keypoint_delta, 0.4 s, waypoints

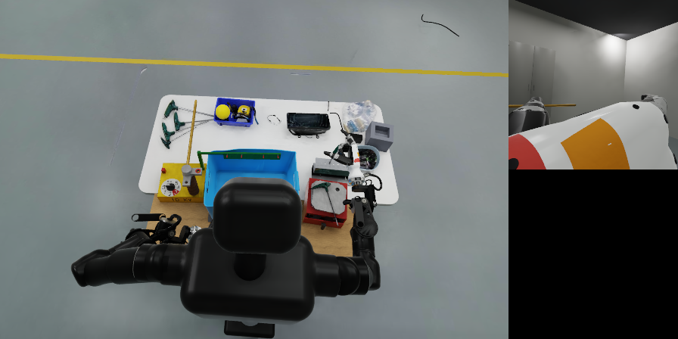R 308 941 667, -75 -45 49, 58 -7 81, 96, tips -41 96 189, -33 208 193, -47 126 145, -65 132 133, -87 137 128. L -56 1090 402, 58 26 77, 49 64 -59, 74, tips 34 86 194, 36 190 206, 41 119 149, 61 124 139, 84 127 136. Camera 1284, 1 87 50, 100 -2 0

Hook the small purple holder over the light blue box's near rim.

L608504540498453524549438458t500500500i500500500
